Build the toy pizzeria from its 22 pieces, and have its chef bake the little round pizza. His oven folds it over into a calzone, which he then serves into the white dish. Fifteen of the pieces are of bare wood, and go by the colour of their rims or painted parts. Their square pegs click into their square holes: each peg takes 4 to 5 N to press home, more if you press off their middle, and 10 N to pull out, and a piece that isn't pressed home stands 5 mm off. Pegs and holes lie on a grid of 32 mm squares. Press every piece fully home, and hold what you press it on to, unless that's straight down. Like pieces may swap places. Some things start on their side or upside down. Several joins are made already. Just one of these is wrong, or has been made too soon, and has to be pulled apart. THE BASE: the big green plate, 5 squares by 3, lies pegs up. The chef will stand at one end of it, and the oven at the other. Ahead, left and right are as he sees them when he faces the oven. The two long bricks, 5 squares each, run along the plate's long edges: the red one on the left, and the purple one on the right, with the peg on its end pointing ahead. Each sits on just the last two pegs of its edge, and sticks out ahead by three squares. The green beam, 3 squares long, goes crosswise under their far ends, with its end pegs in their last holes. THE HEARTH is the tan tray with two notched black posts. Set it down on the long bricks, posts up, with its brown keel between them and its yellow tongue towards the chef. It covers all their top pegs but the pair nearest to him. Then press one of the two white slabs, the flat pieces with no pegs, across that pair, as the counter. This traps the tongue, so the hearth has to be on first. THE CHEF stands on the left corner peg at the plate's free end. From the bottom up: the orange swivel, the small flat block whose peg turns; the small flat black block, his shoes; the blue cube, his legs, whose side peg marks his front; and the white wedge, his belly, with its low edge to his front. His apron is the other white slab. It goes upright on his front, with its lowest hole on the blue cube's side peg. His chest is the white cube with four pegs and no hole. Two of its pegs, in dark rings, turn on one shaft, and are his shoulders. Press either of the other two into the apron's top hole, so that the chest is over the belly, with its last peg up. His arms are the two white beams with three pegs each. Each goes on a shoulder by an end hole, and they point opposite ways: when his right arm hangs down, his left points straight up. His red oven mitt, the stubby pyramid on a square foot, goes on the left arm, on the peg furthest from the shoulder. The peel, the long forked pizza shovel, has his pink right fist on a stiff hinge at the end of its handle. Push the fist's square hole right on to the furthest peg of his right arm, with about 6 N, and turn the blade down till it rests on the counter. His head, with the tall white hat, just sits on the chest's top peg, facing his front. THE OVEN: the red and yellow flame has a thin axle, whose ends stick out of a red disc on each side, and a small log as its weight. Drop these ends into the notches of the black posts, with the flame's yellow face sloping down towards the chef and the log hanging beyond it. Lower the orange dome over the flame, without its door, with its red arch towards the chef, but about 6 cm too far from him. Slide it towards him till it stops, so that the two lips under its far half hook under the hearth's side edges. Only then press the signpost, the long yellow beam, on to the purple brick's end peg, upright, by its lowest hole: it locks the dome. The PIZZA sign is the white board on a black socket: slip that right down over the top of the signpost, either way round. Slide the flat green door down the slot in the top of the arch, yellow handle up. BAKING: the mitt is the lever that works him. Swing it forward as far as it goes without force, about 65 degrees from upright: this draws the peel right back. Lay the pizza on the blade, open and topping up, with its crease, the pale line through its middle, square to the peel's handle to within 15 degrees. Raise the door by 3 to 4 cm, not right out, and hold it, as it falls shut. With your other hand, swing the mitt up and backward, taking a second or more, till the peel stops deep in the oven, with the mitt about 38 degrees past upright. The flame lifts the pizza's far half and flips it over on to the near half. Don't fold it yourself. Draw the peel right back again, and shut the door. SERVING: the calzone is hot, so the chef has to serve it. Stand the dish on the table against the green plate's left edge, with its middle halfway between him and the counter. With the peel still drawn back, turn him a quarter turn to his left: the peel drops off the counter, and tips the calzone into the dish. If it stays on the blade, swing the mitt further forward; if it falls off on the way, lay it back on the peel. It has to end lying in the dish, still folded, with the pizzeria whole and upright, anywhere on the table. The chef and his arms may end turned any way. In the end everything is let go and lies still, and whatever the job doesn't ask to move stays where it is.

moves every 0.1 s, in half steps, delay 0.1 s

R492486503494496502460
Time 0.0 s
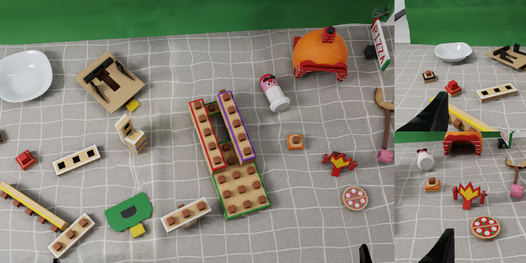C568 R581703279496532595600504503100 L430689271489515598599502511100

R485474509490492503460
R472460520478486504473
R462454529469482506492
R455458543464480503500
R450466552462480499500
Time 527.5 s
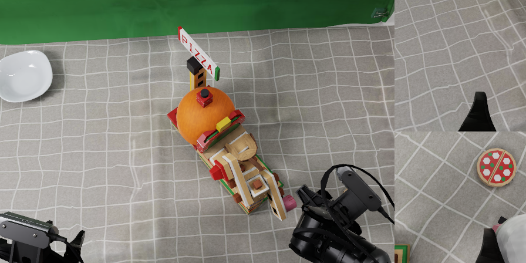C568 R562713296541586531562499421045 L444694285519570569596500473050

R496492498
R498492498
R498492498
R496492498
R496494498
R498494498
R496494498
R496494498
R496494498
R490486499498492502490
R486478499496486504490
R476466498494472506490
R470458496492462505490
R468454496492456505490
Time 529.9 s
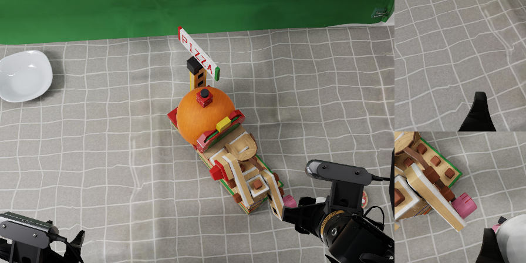C568 R548689292505591542599500489045 L444694285519570569596500473050

R475444482508450503490
R473446484508452503490
R473448486508450503490
R469454490506450500490
R464460495504450500490
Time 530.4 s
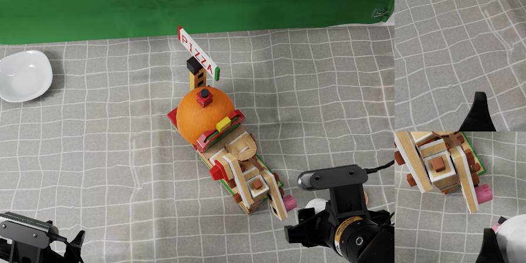C568 R544680289490589544597500523045 L444694285519570569596500473050

R460468505500450500490
R457474513498452500490
R450484524498450500490
R446492532496450500490
R445494540498450502490
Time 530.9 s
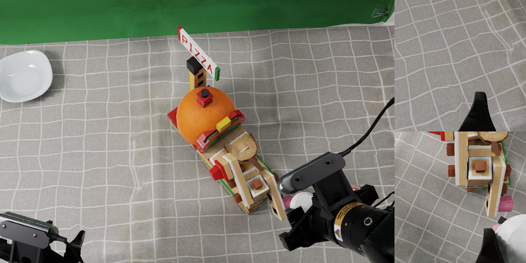C568 R536675292477590537584499554045 L444694285519570569596500473050

R445492544502450504490
R446490548506450506490
R450488550507454509490
R461490539507468509490
R467490538507474511490
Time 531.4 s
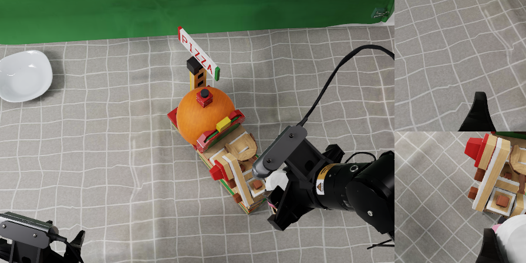C568 R528675300465590527563501578045 L444694285519570569596500473050

R471492536509476511490
R473490538509476511490
R478492528507484509490
R483498519506492506490
R487504513506498506490
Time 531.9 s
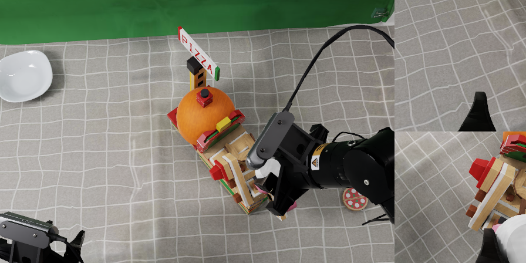C568 R525675304459588524552501585045 L444694285519570569596500473050

R489510511504500504490
R489516509
R491516507
R491514507
R491508507
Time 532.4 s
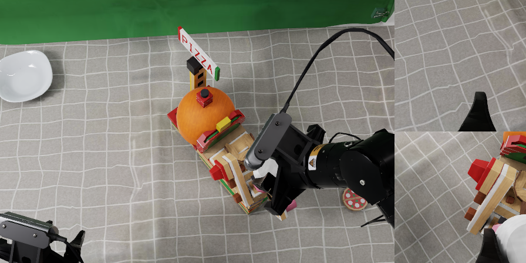C568 R525678305459588524552501585045 L444694285519570569596500473050

R491502507504498504490
R491500507504498504490
R490500505
R492498505
R492498505
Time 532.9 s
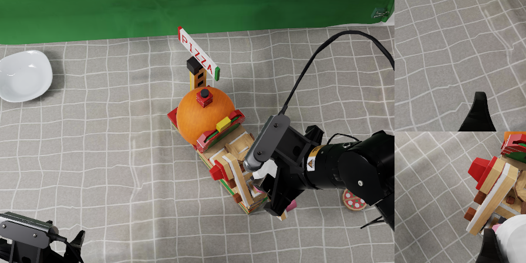C568 R524679305459588524552500586045 L444694285519570569596500473050

R492498505
R492498505
R492498505
R492498505
R494498506
R496498504
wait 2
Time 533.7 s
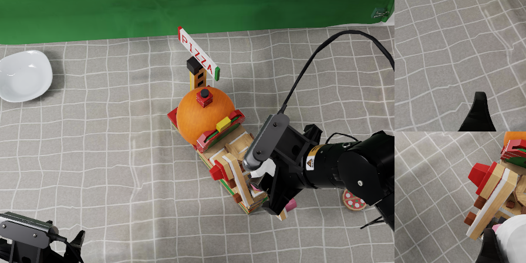C568 R524678306457587525551500586045 L444694285519570569596500473050

hold
R500504502500502502490
R500506502500500504490
R500504502
hold
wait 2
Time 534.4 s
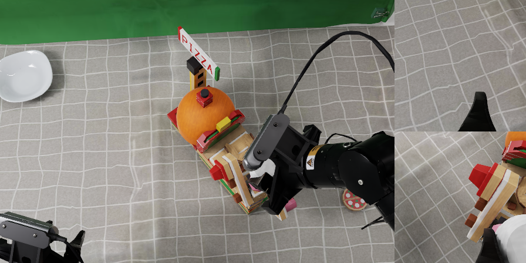C568 R523679306456586525551501586045 L444694285519570569596500473050

hold
R502502502
R502504502
R500508500
R500510500
R500512500
R500510500
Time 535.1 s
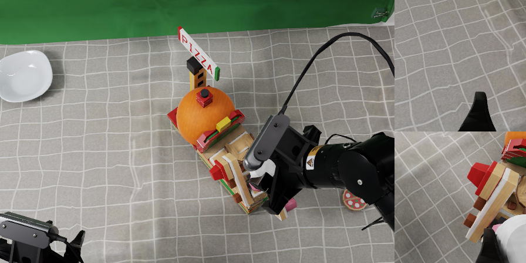C568 R524681306456586525551501586045 L444694285519570569596500473050

R500510500
R500506500
R500506500
R500506500
hold
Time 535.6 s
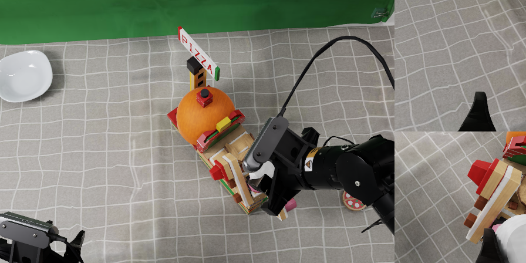C568 R523683306456586525551501586045 L444694285519570569596500473050

hold
hold
hold
R500502498500500500520
R500502498500500500520
R500500498500500500512
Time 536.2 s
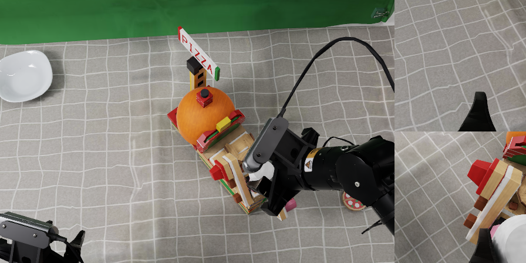C568 R524683306456586525552501586063 L444694285519570569596500473050

hold
R500496500
R500496500
R508480495 L487500513499500508474
R517464489 L476498528499502516474
R525450484 L458496549500502526487
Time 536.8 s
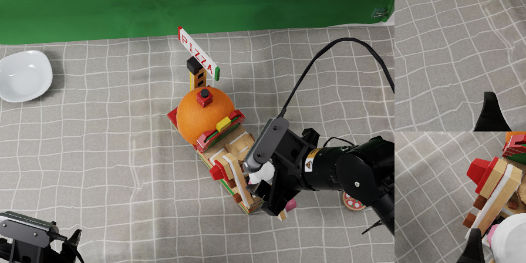C568 R525683306456586525552502585064 L443695286518572567596502472025

R530440480500500500500 L447490564502504534500
R525448482 L454490559504504530500
R539472485502510504500 L451492563504506530500
R555490486505518508500 L451496567502508532500
R557500488505520510500 L453492565504508530500
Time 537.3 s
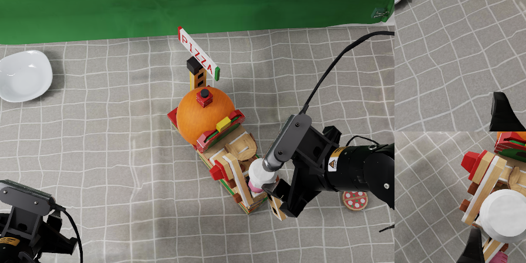C568 R531676304456586527555502584064 L435696296507576565593519469025

R559508490509522511500 L453494567504508532500
R563514491509524511500 L451496573503510534500
R557514492509524509500 L457496567504510532500
R557518490511524509500 L457498569504512532500
R559522486511526509500 L457502573502514534500
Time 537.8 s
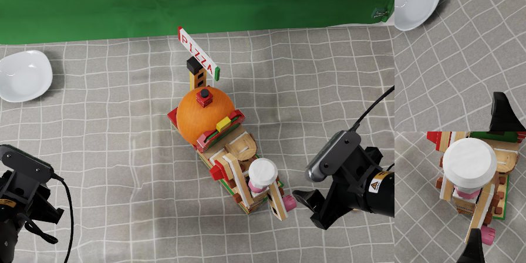C568 R545680301457581540570502572064 L425698311494576565584539462025

R553520488511524509500 L461502567502512530500
R553522486512526507500 L463504571502514530500
R555526482512528507500 L462508575504516530500
R549524484510524505500 L467506568504514528500
R549528484510524505500 L469510570504516528500
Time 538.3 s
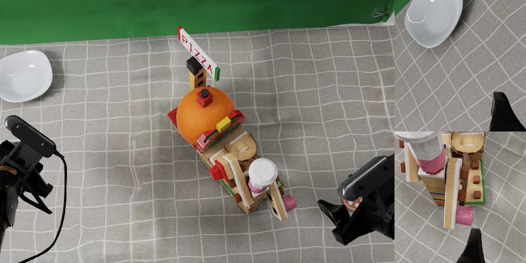C568 R557687298462576553582502557064 L417702325485575564570554453025

R549530482512526505500 L469516574502518530500
R543526483510524503500 L473514568502518526500
R533520486510518503500 L475518568502520526500
R529514488508516503500 L475522570502522528500
R521510491506512500500 L479520565502520526500
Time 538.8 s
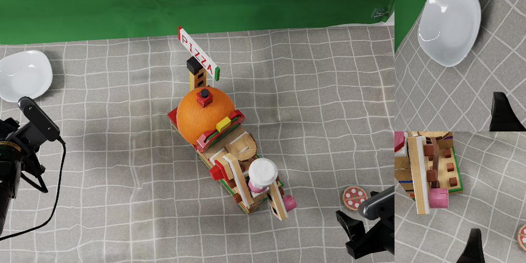C568 R565694294470572563590501543064 L412709338480573565552564444025

R512502495504506500500 L481526565502520526500
R504498498 L483530567502522526500
R502496500 L485528561502520522500
R500494500 L490526553501518518500
R500494500 L493522546501516514500
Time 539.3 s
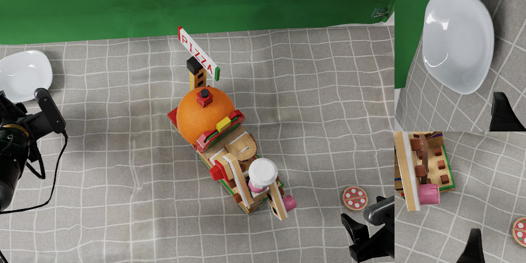C568 R567695293471571564591500540064 L409717349478571567534570437025

R498494500 L493518540503514514500
R498494500 L494512534503514512500
R498494500 L496504528503510508500
R498494500 L496500524504506504500
R498494500 L494498522
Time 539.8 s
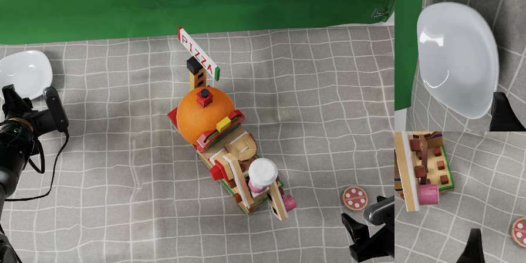C568 R567695293472571564591500540064 L408724355479570568521571433025

R500494500 L495498520
R500494500 L495498520
R498494500 L497498520
R498494498 L497498518504500500500
R498494498 L497494514
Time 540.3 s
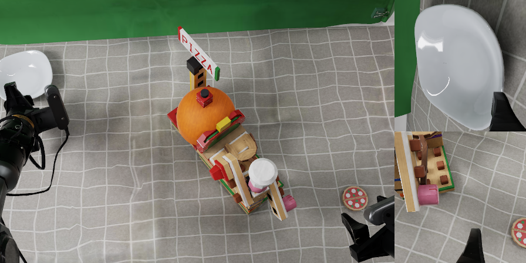C568 R567695293472571564591500540064 L407726358479571568520571432025

R498494500 L497490512
R498494500 L499486510
R498494500 L497484508
R498494498 L499486508
R498494500 L499486508
R498494500 L499486508
R500496500 L499486508
R500494500 L499486508
R498494500 L499486508
R498496498 L499486508
R498496498 L499486508
R498496500 L500488506
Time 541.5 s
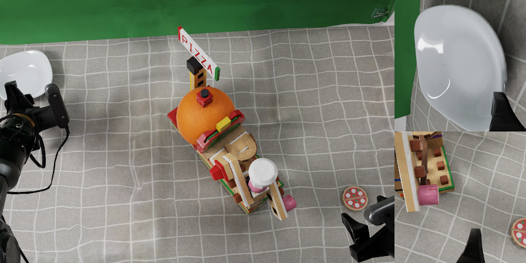C568 R567695293472571565591500540064 L407726358479570568521571433025

R498494500 L500488506
R498494500 L500490504
R500494500 L500490504
R500494500 L500490504
R498494500 L500490504
R498494498 L500490504
R498494498 L500490504
R498494500 L500490504
R498494500 L500490504
R498494500 L500490504
R498494500 L497498514
R498494498 L494504524506500500500
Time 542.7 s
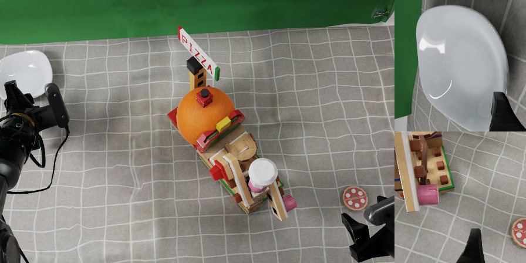C568 R567695293472571565592500540064 L407726359479570568520571433025

R498494500 L492512529
R498494500 L490518529
R498494498 L492514523
R498494500 L495508516
R498494500 L497500510
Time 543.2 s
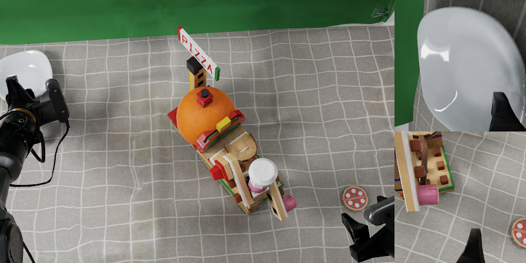C568 R567695293472571565592500540064 L406730364479569569520573434025

R498494500 L498498506
R500494500 L498496504502500500476
R500494500 L498496504502500500476
R498496500 L498494504502498500491
R498494498 L500496502
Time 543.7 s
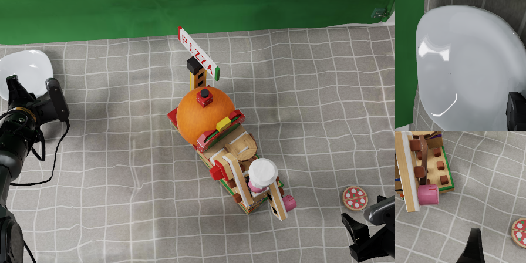C568 R567695293472571565592500540064 L406730364479568570520573435003

R498494500 L500496502
R498494500 L498496502
R498494500 L498488500
R500494500 L498480500
R500496500 L498464500
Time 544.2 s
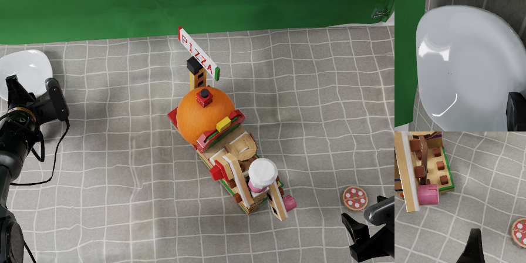C568 R567695293472571565592500540064 L406730364479568570521573435003

R498496500 L498448500
R498494500 L498450502
R498496500 L498460504
R498496500 L498472502
R498494500 L498480502
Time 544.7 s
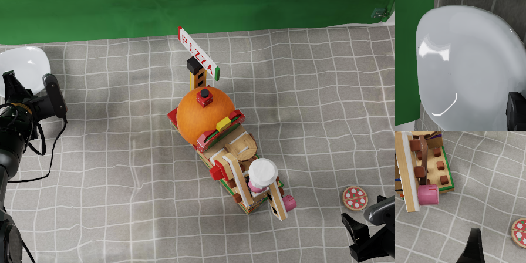C568 R567695293472571565592500540064 L406726364479569569520572434003

R500494500 L500480502
R500496500 L500480502
R498496500 L500480502
R498494500 L498480502
R498494500 L498480502
R500494500 L498480502
R500494500 L500478502
R498496500 L500478502
R498496498 L500480502
R498494500 L499466484502502506498
R498496500 L499452464499506514498
R498496500 L497434432494512526498
R500494500 L497426408491516535498
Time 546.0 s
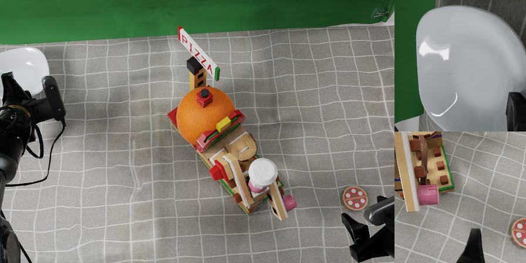C568 R567695293472571565592500540064 L405721359477569569513573432003

R500494500 L499432406493518538498
R498496500 L498440412494516534498
R498496500 L502448420496516532498
R498494500 L504454420496514530498
R500496500 L504458418496514532498
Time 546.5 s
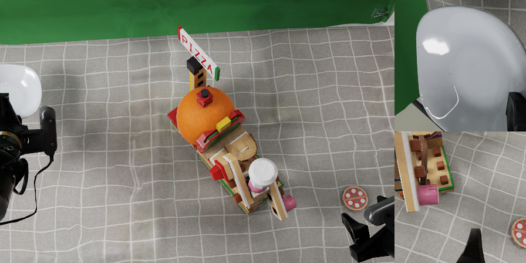C568 R567695293472571565592500540064 L405710341470565569488570429003

R498496500 L502460420496514530498
R498494500 L504464418496514530498
R498496500 L506468416498516532498
R500496500 L506472422498516530498
R500494500 L525484430498520526498
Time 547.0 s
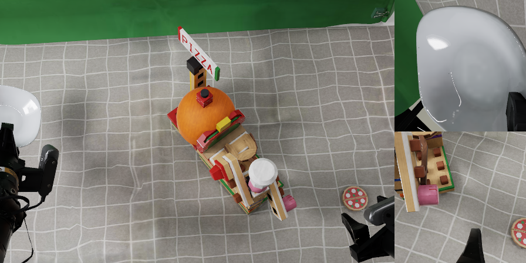C568 R567695293472571565592500540064 L407704325467561572465563431003

R498496500 L543494437499526520498
R498496500 L548500447499524516498
R498496500 L561508466498526506498
R500494500 L575516483496526496498
R498496500 L585522490495528490498
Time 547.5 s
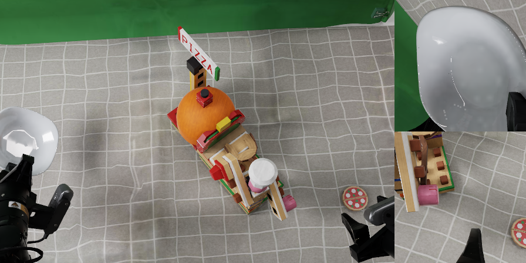C568 R567695293472571565592500540064 L417705315475561576448558437003

R498496500 L561516492497520492498
R498494500 L561516494497518490498
R500496500 L568516497497518488498
R498496500 L582522498495520484498
R498494500 L564520497495516486498
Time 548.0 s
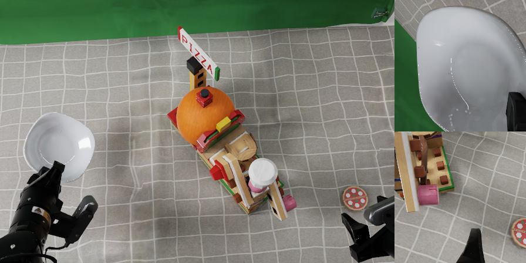C568 R567695293472571565592500540064 L430708315490564576444560443003

R498494500 L565524493493516485498
R500496500 L571524489491518485498
R500496500 L583528488489522483498
R498494500 L565522489493516487498
R498496498 L565520485491516485498
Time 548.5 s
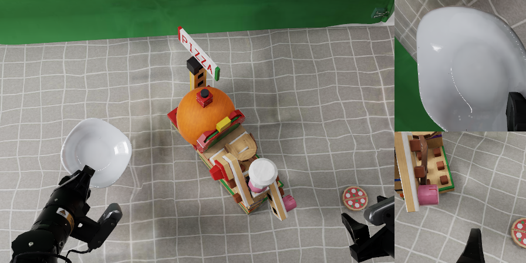C568 R567695293472571565592500540064 L446713314509568573442563449003

R498496500 L572520481491516485498
R500496500 L582524476489520481498
R498494500 L562520480491514485498
R498496500 L562518476491514485498
R498496500 L570518473489516485498
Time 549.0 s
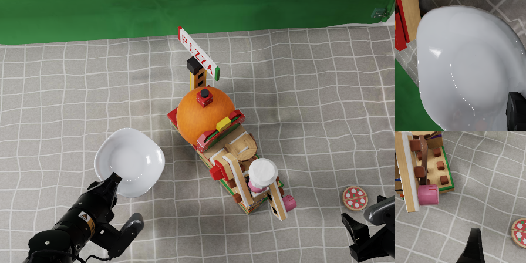C568 R567695293472571565592500540064 L459716311524570567443566452003

R500496500 L583520468487520483498
R500496500 L562516472491516485498
R498494500 L562514470491516487498
R498496498 L567514465489518485498
R498496500 L579516458487520483498
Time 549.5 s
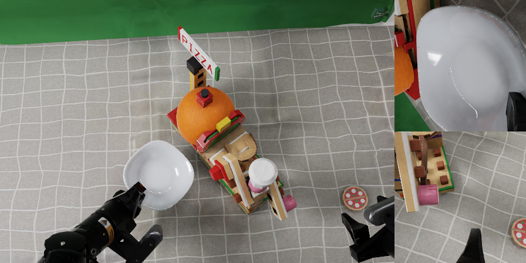C568 R567695293472571565592500540064 L473719306539571559443569455003

R498494500 L561512466489514485498
R498496500 L555512466489514487498
R500496500 L549512465491512487498
R500496500 L549510465491512487498
R498494500 L542508469491510489498
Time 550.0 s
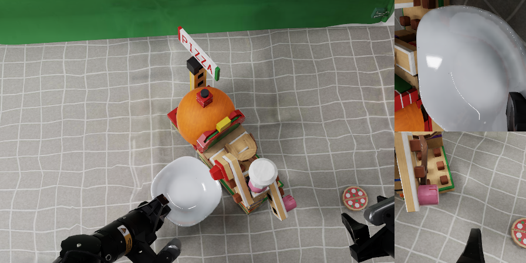C568 R567695293472571565592500540064 L485722299551570549444571457003

R498494500 L534506476493508491498
R498496500 L523512482494506494498
R500496500 L519516485496504496498
R500494500 L515516487
R498494500 L511514489496502496498
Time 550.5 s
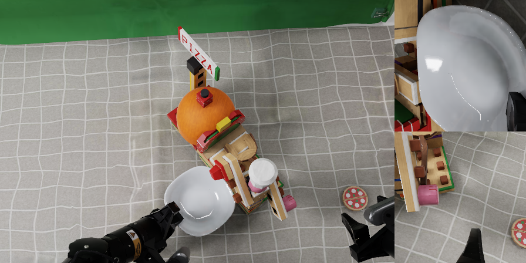C568 R567695293472571565592500540064 L489724296555570545444571457003

R498496498 L509516493
R498496500 L506518494
R498496500 L502518496
R498494500 L500512496
R500496500 L500506496
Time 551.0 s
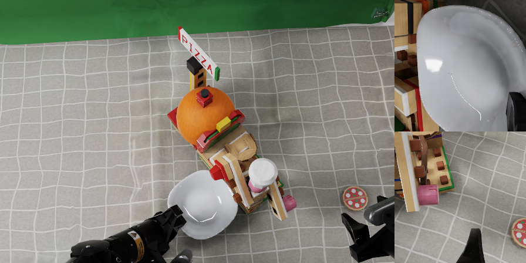C568 R567695293472571565592500540064 L490727296556570543445571457003

R500496500 L502502496
R498496500 L502502496
R498496500 L500502496
R498496500 L500500496
R500496500 L500502496
R500494500 L502500496
R498496500 L502500494
R498496500 L500502496
R498496500 L500502496
R500496500 L502500496
R500494500 L502500496
R498494500 L500504494
R498496498 L501506492
R498496500 L501508492
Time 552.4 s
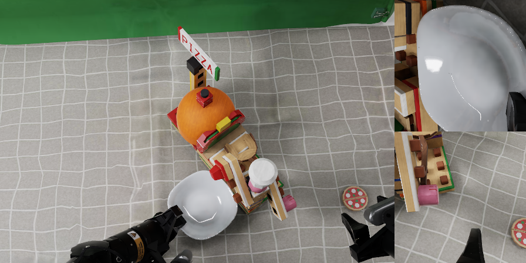C568 R567695293472571565592500540064 L490727296556570544445571457003

R498496500 L501508492500500496498
R498494500 L503510492
R500494500 L502512494
R500496500 L500514496
R498496500 L502514498
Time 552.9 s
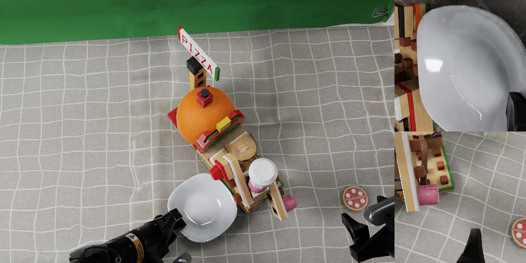C568 R567695293472571565592500540064 L490730295557570544445572457003

R498496498 L502508498
R498494500 L500504498
R498496500 L498504496
R498496500 L498504496
R500496500 L498504496
R500496500 L498504496
R498496500 L500504496
R498496498 L500504494
R498496500 L498504496
R498496500 L498504496
R498496500 L498504496
R500496500 L498504496
R500496500 L500504494
R498496500 L500504496498498500522
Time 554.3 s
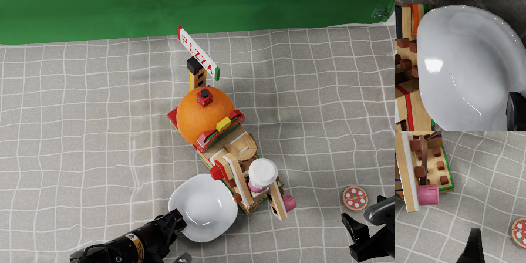C568 R567695293472571565592500540064 L491730295558569544446573458003

R498496500 L498504496498498500522
R498496500 L498504496498500500514
R498496500 L498504496
R500496500 L498504496
R500494500 L500504496
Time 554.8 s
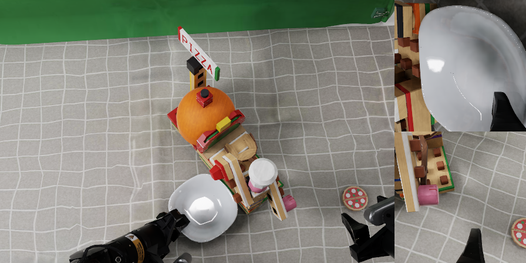C568 R567695293472571565592500540064 L491730295558568544447573457024

R498496500 L500504496
R498496498 L491496489
R498494500 L481486483
R500496500 L476470478496496498500
R498496500 L472458478494492494500
R498496500 L477458482487484483500
